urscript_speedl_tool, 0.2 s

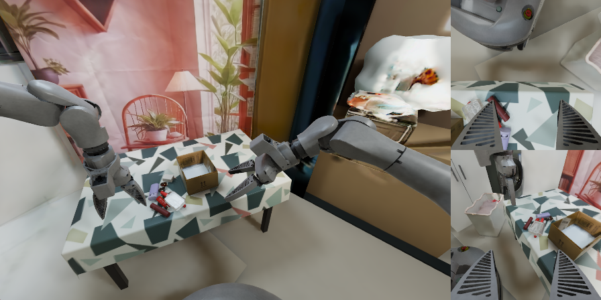R 16 447 455, -76 64 8, 11 0 99, 118. L -341 510 401, 0 100 0, -92 0 -40, 119. Base. Head 0 33. Camera 658, 0 56 83, 100 0 0

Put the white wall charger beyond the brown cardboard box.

speedl(in_tool([0.000, 0.000, 0.000, 0.00, 0.00, 0.00]), a=5) # right
rq_move(3) # right
speedl(in_tool([0.000, 0.000, 0.000, 0.00, 0.00, 0.00]), a=5) # left
rq_move(2) # left
set_base([0.046, 0.021, -0.06])
set_head([0.00, 0.00])
